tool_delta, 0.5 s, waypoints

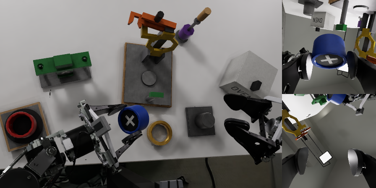R 299 444 58, -88 11 46, -44 -55 -71, 79. L 113 548 40, 88 20 43, -47 17 87, 62. Camera 707, 24 95 18, 97 -25 0

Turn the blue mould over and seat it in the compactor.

R500589550458482530501 L367455482542423501483
